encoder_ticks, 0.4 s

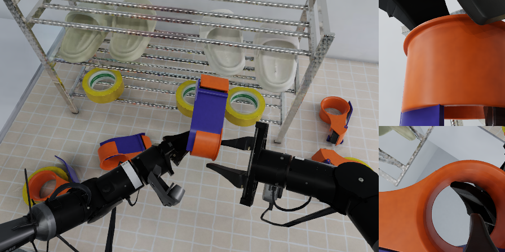R joints 22 80 -57 85 51 43, 267 -2 290, 22 94 -25, -82 4 -57, 37. L joints -35 73 -33 18 -40 92, 305 47 272, 72 -69 3, 22 19 -96, 10. Camera 13 2 768, 54 10 -84, 18 -98 0
2302,2960,1402,3014,2625,2538,37,1655,2880,1675,2257,1594,3092,10

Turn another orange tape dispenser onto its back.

2260,2969,1402,2860,2656,2486,69,1682,2861,1683,2297,1578,3059,0
